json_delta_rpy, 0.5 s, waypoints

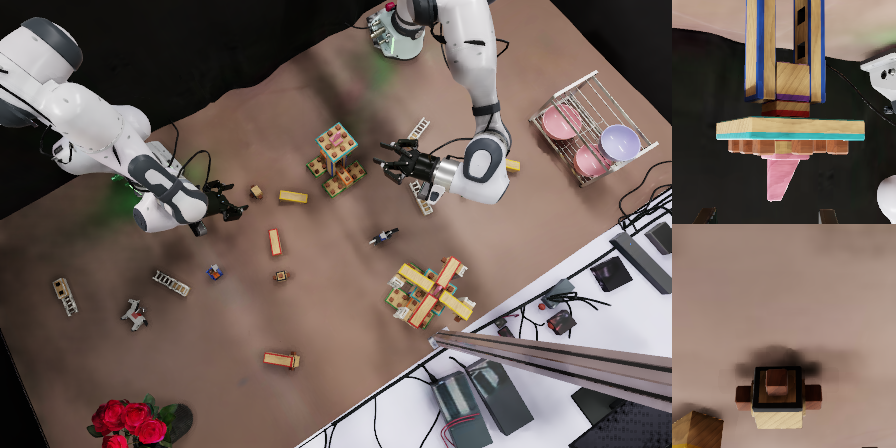R 223 -310 80, -5 70 -71, -100 -8 -1, 87. L 408 113 284, -82 -52 -24, 54 -84 1, 49. Camera 724 -233 1329, -19 12 -97, 53 85 0

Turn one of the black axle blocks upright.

{"right": {"position": {"x": -7.7, "y": 51.6, "z": -61.7}, "rotation": {"roll": -1.6, "pitch": 0.5, "yaw": 0.8}, "grip": 1.00}, "left": {"position": {"x": 0.0, "y": 0.1, "z": -0.2}, "grip": 0.55}}
